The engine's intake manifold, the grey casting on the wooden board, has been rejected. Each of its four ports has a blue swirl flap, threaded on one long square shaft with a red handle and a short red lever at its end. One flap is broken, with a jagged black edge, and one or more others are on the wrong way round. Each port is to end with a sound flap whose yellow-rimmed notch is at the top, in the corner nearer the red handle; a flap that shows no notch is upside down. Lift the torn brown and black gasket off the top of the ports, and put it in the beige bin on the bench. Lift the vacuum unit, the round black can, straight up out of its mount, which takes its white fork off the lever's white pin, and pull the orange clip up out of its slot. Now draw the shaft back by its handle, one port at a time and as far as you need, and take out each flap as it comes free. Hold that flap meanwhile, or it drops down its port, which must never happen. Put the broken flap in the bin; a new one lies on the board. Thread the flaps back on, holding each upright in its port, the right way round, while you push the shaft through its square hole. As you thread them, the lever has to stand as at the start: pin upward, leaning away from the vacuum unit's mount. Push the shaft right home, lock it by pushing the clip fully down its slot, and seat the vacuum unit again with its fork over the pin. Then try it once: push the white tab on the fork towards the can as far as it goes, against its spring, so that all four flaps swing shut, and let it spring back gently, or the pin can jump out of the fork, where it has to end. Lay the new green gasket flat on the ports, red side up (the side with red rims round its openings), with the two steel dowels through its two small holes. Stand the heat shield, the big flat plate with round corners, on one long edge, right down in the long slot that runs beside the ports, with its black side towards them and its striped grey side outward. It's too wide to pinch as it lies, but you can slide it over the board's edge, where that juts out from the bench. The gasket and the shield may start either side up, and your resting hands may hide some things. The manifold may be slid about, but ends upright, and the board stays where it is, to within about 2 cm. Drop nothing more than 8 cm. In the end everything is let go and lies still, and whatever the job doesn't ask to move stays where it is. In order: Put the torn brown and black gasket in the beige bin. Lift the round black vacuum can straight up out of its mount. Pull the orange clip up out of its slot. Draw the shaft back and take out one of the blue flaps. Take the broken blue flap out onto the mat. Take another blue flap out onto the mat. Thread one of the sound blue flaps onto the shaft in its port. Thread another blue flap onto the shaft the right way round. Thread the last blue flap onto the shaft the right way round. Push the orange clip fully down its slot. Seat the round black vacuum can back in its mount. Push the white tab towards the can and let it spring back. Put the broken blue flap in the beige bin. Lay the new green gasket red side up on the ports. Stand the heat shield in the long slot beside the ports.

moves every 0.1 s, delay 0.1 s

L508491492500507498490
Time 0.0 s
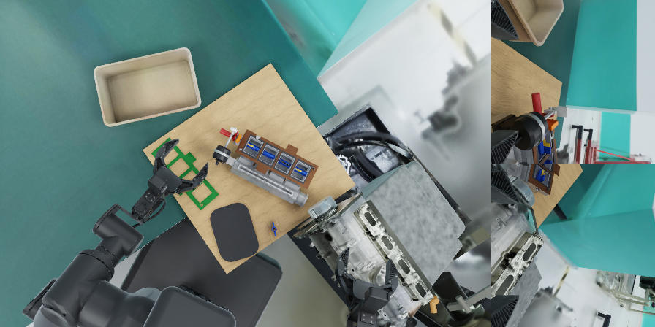C587 R578812211524557579596498472108e510802108 L461847283561526575578498437108e375797171

L517482484500514496490
L519478481501516496492e470490521
L519478481501516496500e471491524
L522480480501517497500
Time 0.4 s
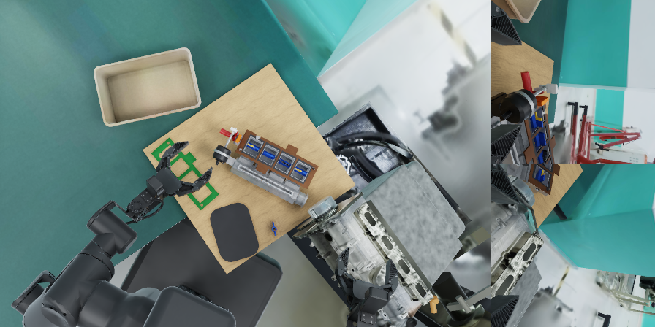C587 R578812211524557579596498472108e510802108 L467840277575522563565495424099e369795175

L524480480501517497500
L526482483502518499500
L528483484503518500500
L529484486504517501500
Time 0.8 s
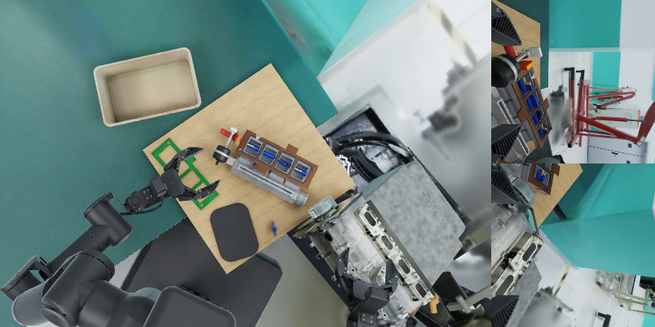C587 R578812211524557579596498472108e510802108 L477833269589519542544494410099e363794184

L531487486504517501500
L533491488505518504500
L534495491505517506500
L535496494505516507500
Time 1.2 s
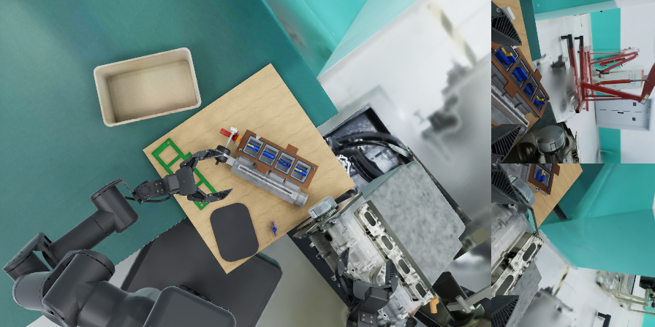C587 R578812211524557579596498472108e510802108 L489829263596522520521500402099e364796197

L536498494505516508500
L536500496506515509500
L535501497506515510500
L535505499504514511500
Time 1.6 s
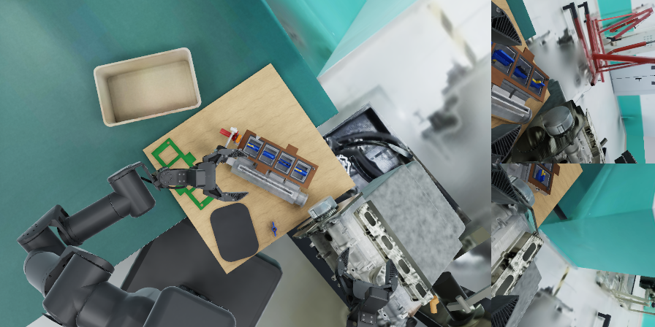C587 R578812211524557579596498472108e510802108 L503830260594533501498508400099e371799213

L534507502504512512500
L534509503503511512500
L535510503503512513500
L534511504503511513500
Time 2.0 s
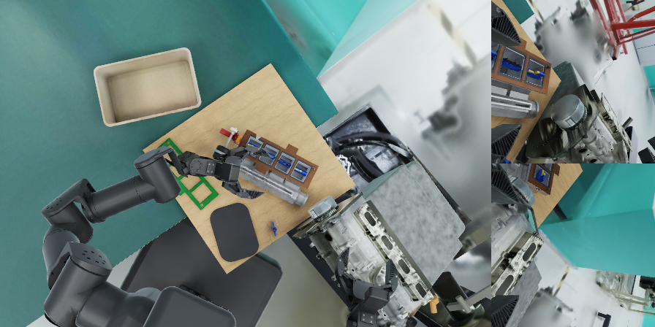C587 R578812211524557579596498472108e510802108 L516835259585550486478509403099e385801229

L534511505503510513500
L521506503501506508500
L518505504501505507500
L517511504501506509500
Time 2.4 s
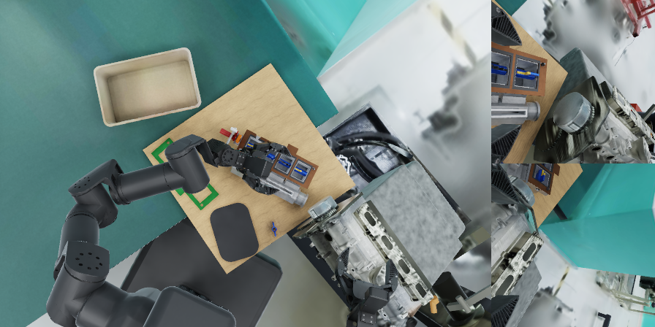C587 R578812211524557579596498472108e510802108 L526839261575563478466507406099e401798241

L521508503501506508500
L512504503501503505500
L509504503501502505500
L508506503500503505500
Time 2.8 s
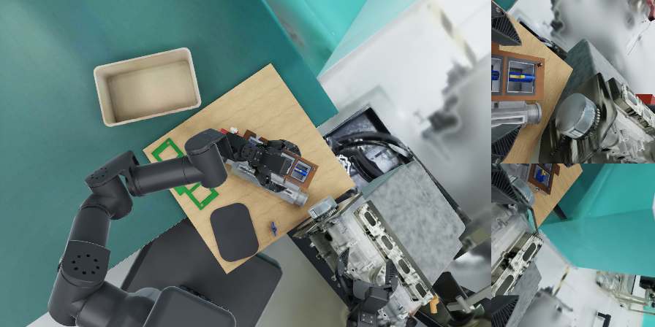C587 R578812211524557579596498472108e510802108 L532843261566570474459505409099e412795246

L510504502500503504500
L508504503500502504500
L508503501500502504500
L507504502501502503500
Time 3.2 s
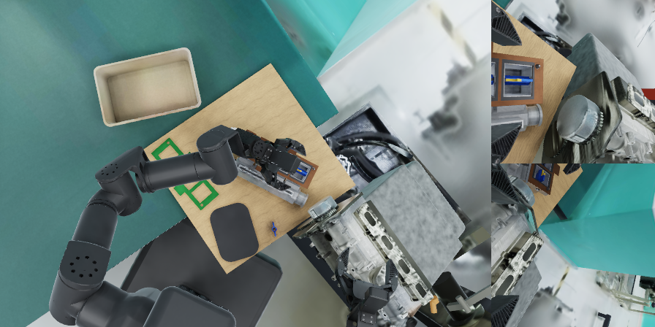C587 R578812211524557579596498472108e510802108 L535845262561574471456502410099e418793249

L506504502501502503500
L506503501500502503500
L505500501
L502500501e502495505
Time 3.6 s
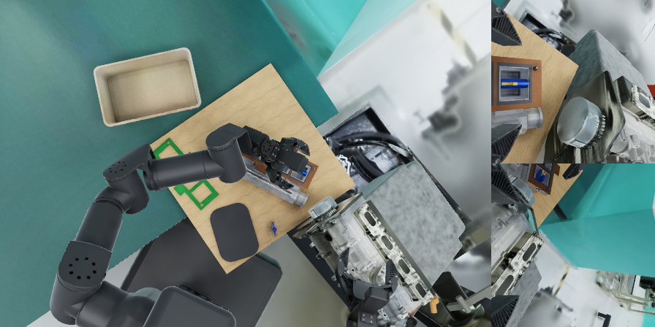C587 R578812211524557579596498472108e510802108 L537846262557576470454500411099e423791250

Le500496504
L499500503
L499500502
L499500502
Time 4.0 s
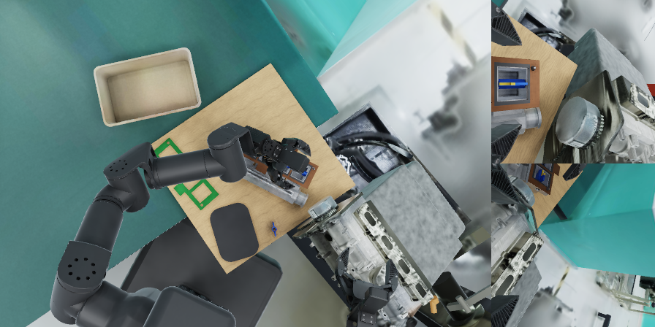C587 R578812211524557579596498472108e510802108 L538846262557576470453500412099e423790251

hold
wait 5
L500508500
L500515500
L499518499
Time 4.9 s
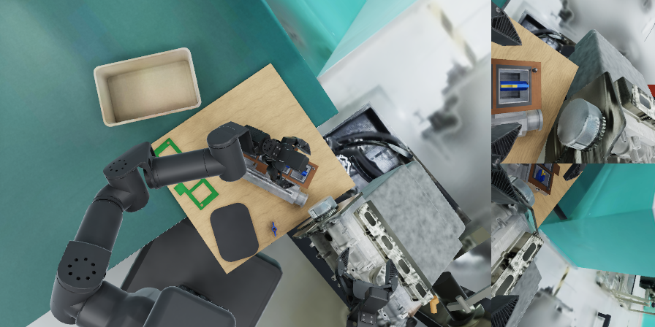C587 R578812211524557579596498472108e510802108 L537847263557576470453501412099e423790251

L500511497
L500509497
L500509497
L499510497
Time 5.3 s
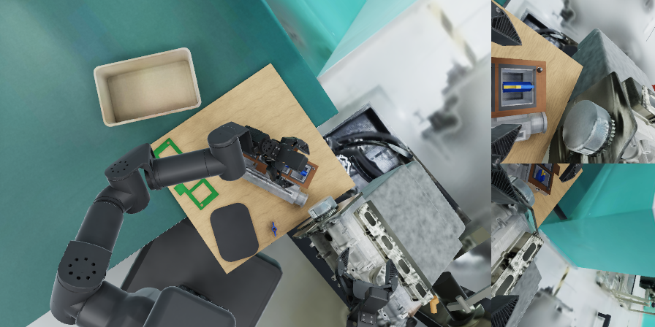C587 R578812211524557579596498472108e510802108 L537852263557576470453501412099e423791250

L500509498e501498502
L501509498e501497503
L499509501
L499506501
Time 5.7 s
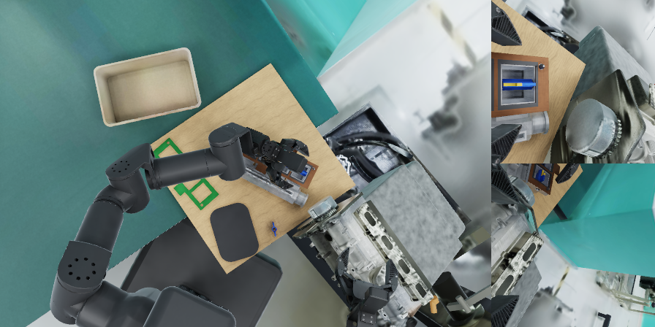C587 R578812211524557579596498472108e510802108 L537855262557576470453500412099e423790250

L499503500
hold
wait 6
L500501499500500501492
L500500499500500501492
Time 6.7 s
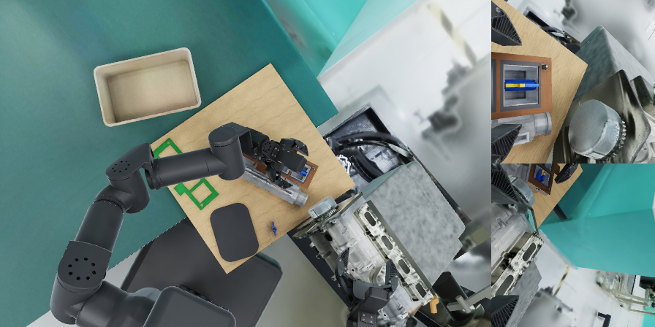C587 R578812211524557579596498472108e510802108 L537856263557577470453500412098e423790250

L501499499500500500484
L502498500500500500484
L502498500500500500484
L501498500500500500484
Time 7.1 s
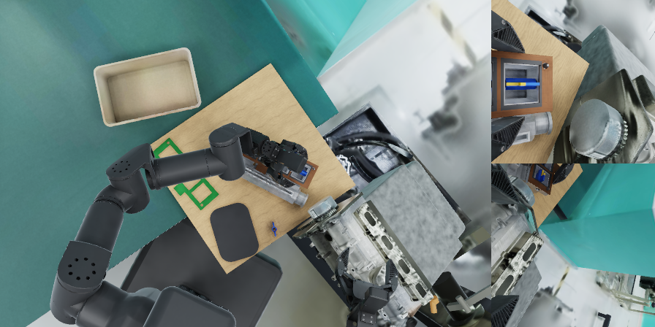C587 R578812211524557579596498472108e510802108 L537857262557577470454500411081e424790250

L501499500500500500484
L501499500500500500484
L501499500500500500492
L501499500500500500492
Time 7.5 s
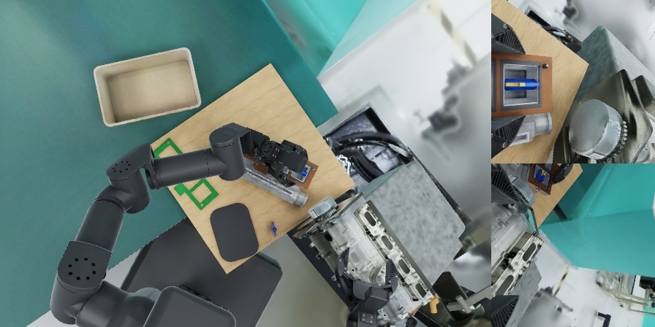C587 R578812211524557579596498472108e510802108 L537857262557577470454500411078e424790250

L501499500500500500492
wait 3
L500493500
L500487500
L500483500
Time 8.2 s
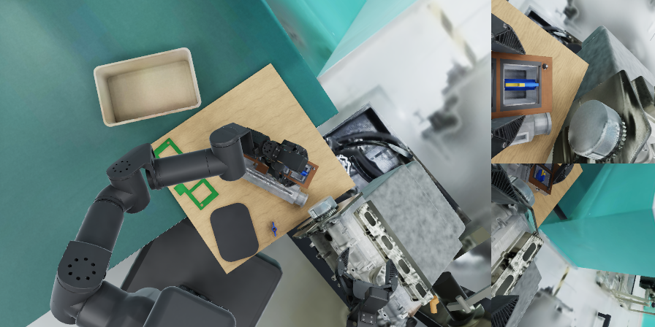C587 R578812211524557579596498472108e510802108 L537855262556577470454500411078e424790250

L500483500
L498475504
L497467506499499500490
L493465514498498501490
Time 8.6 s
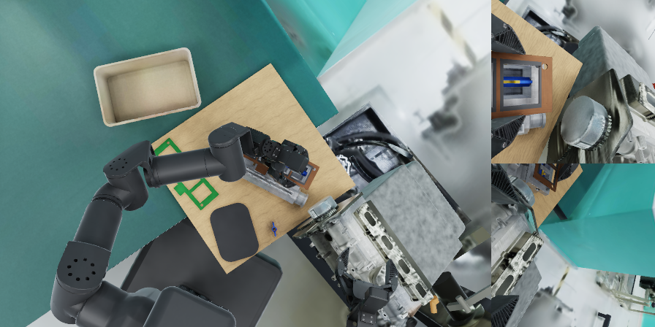C587 R578812211524557579596498472108e510802108 L536848262556577469454498411078e423788253

L488469519497498502490
L484472524497497503490
L484473524497497503490
L482477524497496502490
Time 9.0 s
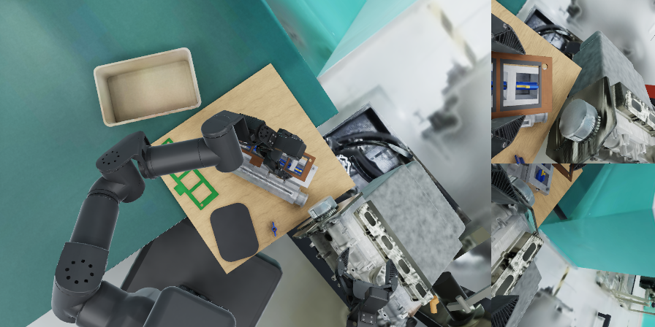C587 R578812211524557579596498472108e510802108 L531836268554578467457492410078e421784257

L479481525498495502490
L475487525499494502490
L474490525500494502490
L472495524500494501490
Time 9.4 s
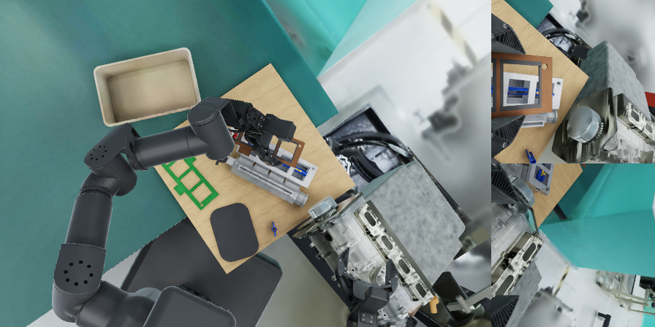C587 R578812211524557579596498472108e510802108 L523830278553578468463488408078e416780261

L471496523500494501490
L470500522500494501490
L470501521500494501490
L470503521500494501490
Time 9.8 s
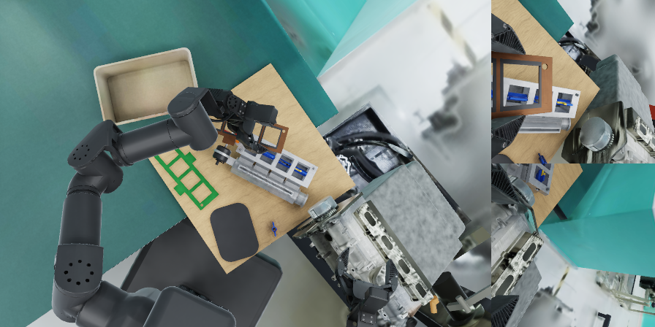C587 R578812211524557579596498472108e510802108 L511829287555579473471487405078e407779262

L470504521501493501490
L470505521501493500490
L470506520501493500490
L470507521501493500490
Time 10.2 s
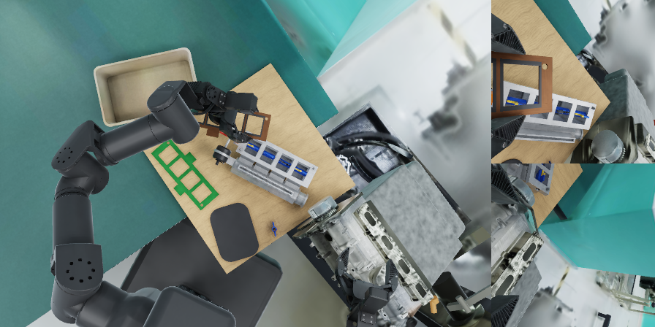C587 R578812211524557579596498472108e510802108 L500830295556580479481488403078e398779261

L470507520501494500490
L469508520502494500490
L469509520502493500490
L470510519502493500490
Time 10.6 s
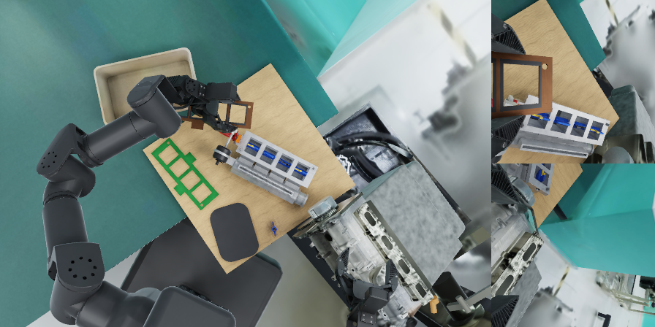C587 R578812211524557579596498472108e510802108 L488833303558580486490490401078e390779259

L470510519502494500490
L469510519501494500490
L468511520501493500490
L469511520502493500490
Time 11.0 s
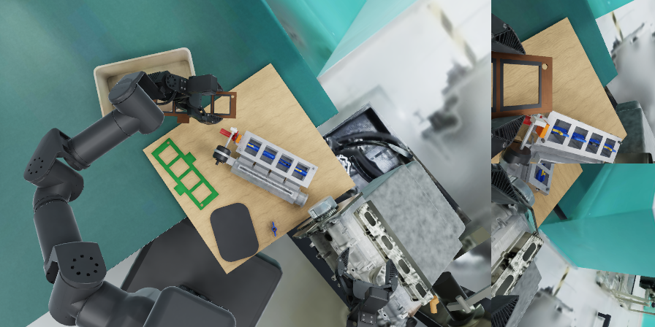C587 R578812211524557579596498472108e510802108 L477837311559580492498492400078e383779256

L469512519502493499490
L468513519502493499490
L467514519502493500490
L469513518502493500490
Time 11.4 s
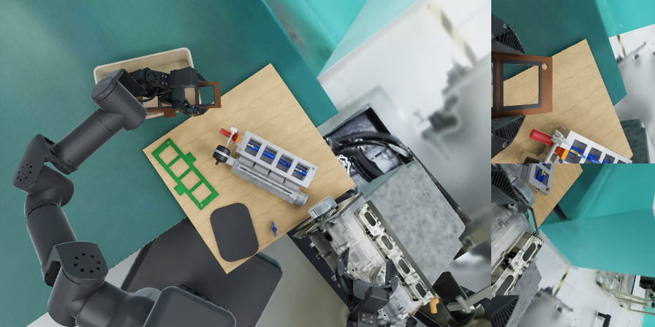C587 R578812211524557579596498472108e510802108 L466841319561579500508494400078e377779252

L469513518502493499490
L468513518502493499490
L467514519502493500490
L469514518502493500490
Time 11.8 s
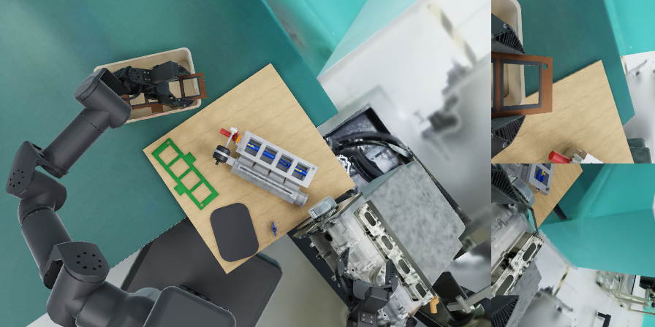C587 R578812211524557579596498472108e510802108 L454846326562578508517497401078e373779249

L470515518502493499490
L473520515501494499490
L475525513501494500490
L485531508501496500490
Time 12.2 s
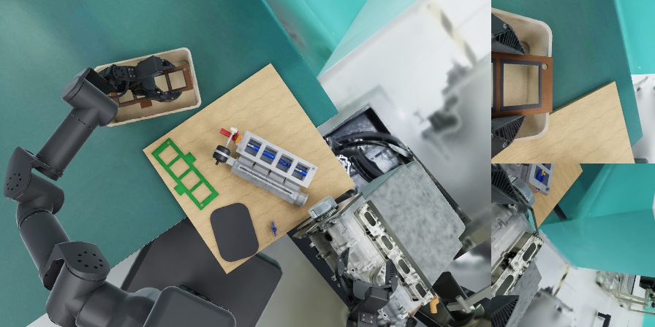C587 R578812211524557579596498472108e510802108 L443853333561577516526499403078e372780248

L490534505
L496533501
L499526501
L500520501
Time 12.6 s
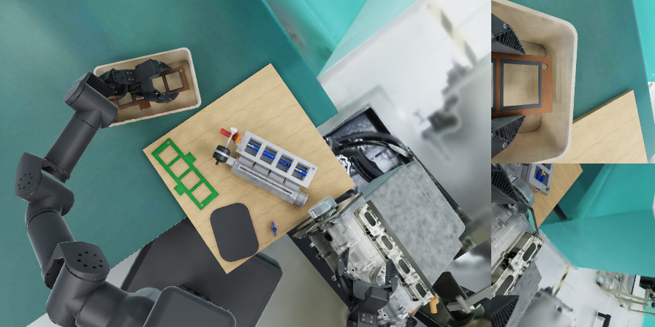C587 R578812211524557579596498472108e510802108 L440866334561577517528500404078e376784247

L500511501
L499509502
L500509502
L500510500
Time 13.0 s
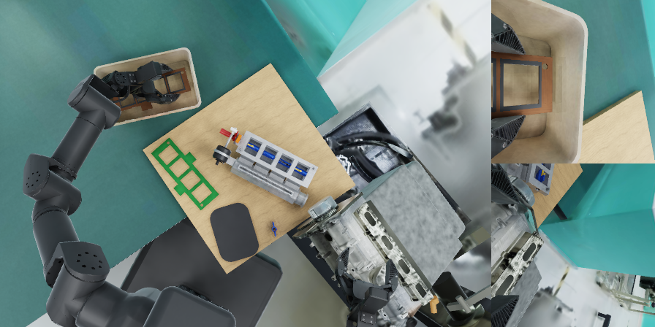C587 R578812211524557579596498472108e510802108 L440872334561577517528499404078e380786248

L500507501
L500507502
L500506501
L500506501
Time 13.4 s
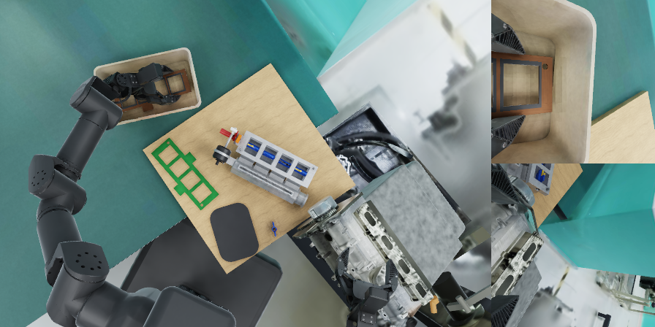C587 R578812211524557579596498472108e510802108 L440876334561577517528499404078e382787248

L500506501
L500503501
hold
hold
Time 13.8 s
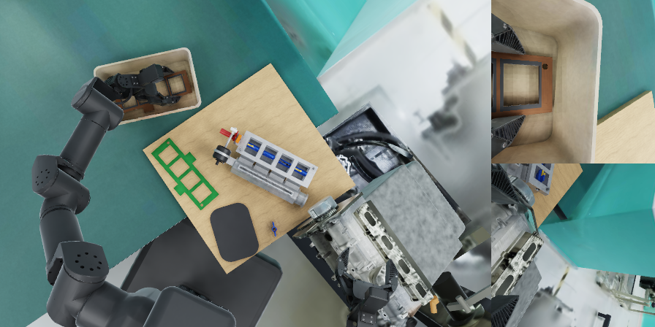C587 R578812211524557579596498472108e510802108 L440878334561577517528499404078e384788249

hold
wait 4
L499500500500500500514
L499500500500500500512
L499500500500500500510
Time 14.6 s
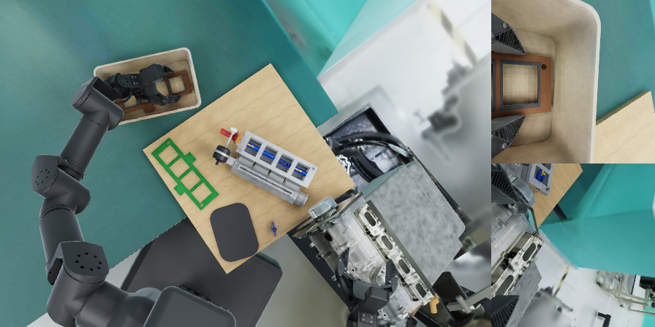C587 R578812211524557579596498472108e510802108 L440877334561577518528500404082e384788249

hold
hold
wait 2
L500481500
L500461500
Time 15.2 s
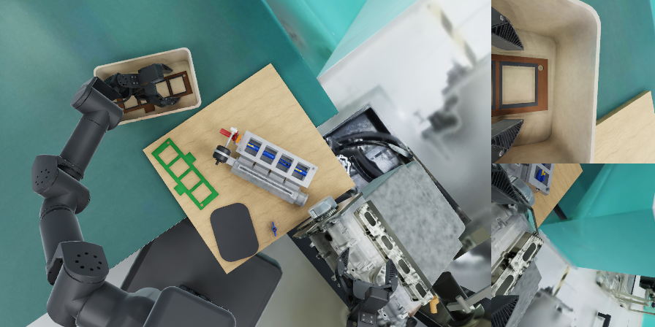C587 R578812211524557579596498472108e510802108 L440876334561577517528499404089e383787249

L500451500
L501455497
L507464489500506500492
L511471482499511500492
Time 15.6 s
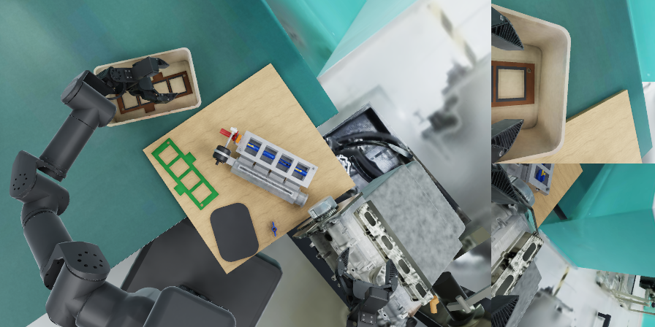C587 R578812211524557579596498472108e510802108 L441858334562577517527499404089e373782247

L515480475498513499484
L517485473499514499484
L519488471499514499484
L518490470499513499487
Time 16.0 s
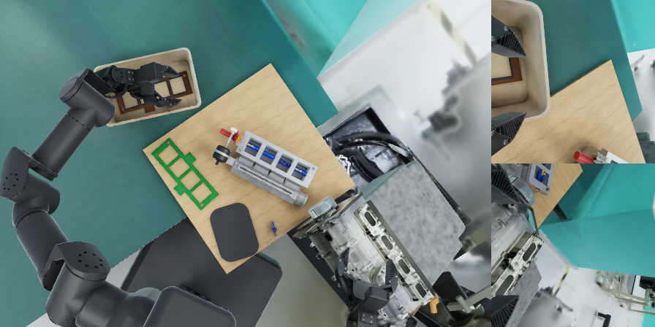C587 R578812211524557579596498472108e510802108 L447850324564576504509497400071e369778248

L518490470499512499492
L518491469499511499500
L519491469500511498500
L519492468500511498500
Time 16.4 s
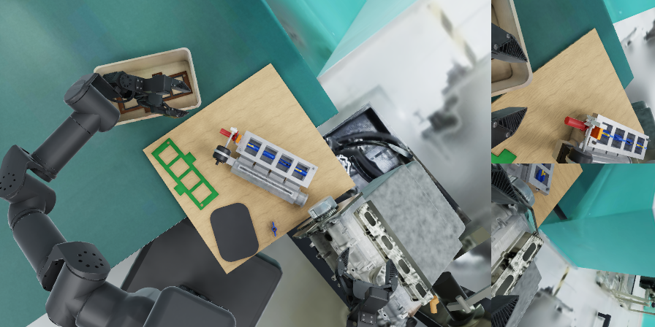C587 R578812211524557579596498472108e510802108 L454845313565575492492497400061e367777247

L519492468499510499500
L519492469499510499500
L519492469500510498500
L519492470501510498500
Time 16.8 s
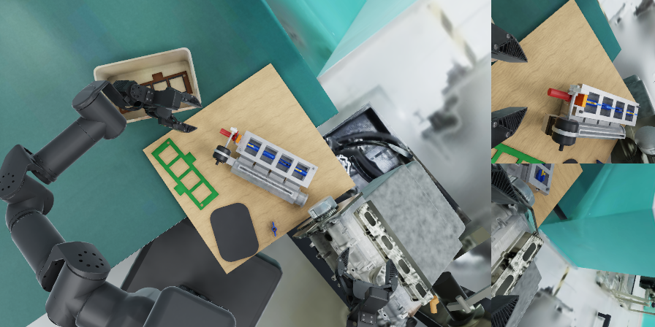C587 R578812211524557579596498472108e510802108 L461841301565574482478497403061e367776247

L519493469500510498500
L519494468500509498500e503507497
L513496480500505499500
L512496482500504499500
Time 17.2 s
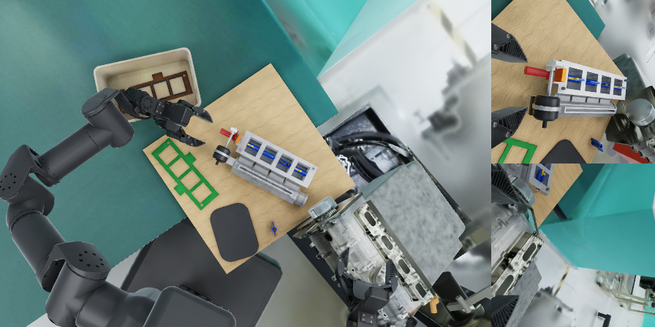C587 R578812211524557579596498472108e510802108 L468838290564572475466498406061e367777246

L512496482500505499500
L513496479500506499500
L508498488500503499500
L507497491500503499500
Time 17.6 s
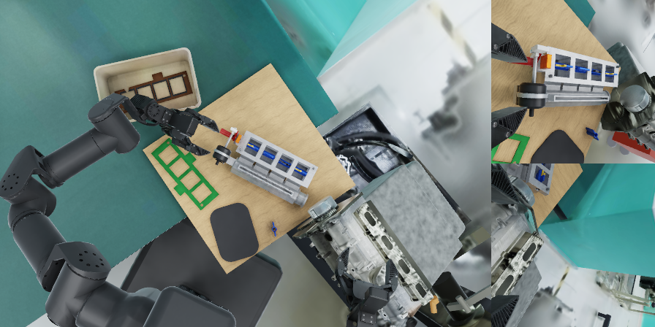C587 R578812211524557579596498472108e510802108 L472837283563572471460499408061e367778246

L508497490
L509497489500503499500
L507498491
L506498492500502499500
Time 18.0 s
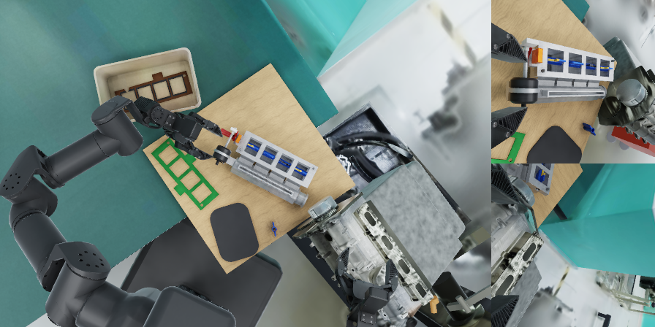C587 R578812211524557579596498472108e510802108 L474836280563571469457499410061e368779246

L506498492
L506499492500502499500
L505499493500502500500
L504499495
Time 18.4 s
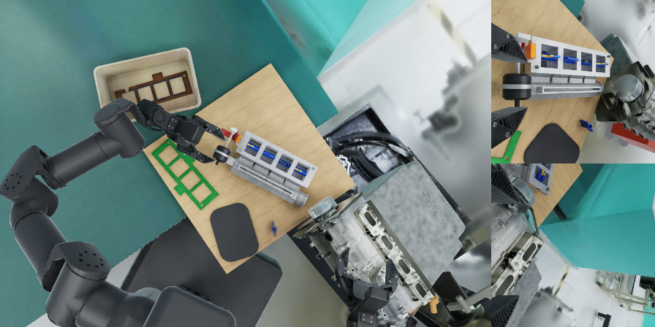C587 R578812211524557579596498472108e510802108 L476835277563571468455499411061e368779246

L503498498
L502499498
L501500498
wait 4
L501509499
L501517499
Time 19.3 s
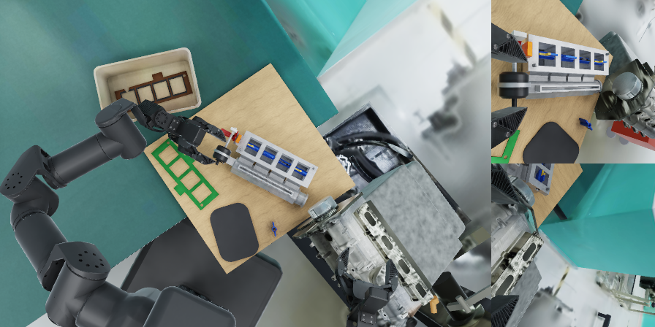C587 R578812211524557579596498472108e510802108 L477835277562571467454500411061e369779246

L500519499
L500511499
L500509500
L500510500
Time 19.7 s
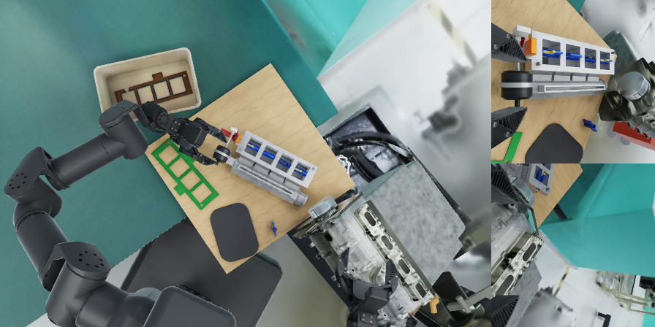C587 R578812211524557579596498472108e510802108 L477841277562571467454500411061e370781245

L500510499
L500509499
L500509499
L500509499
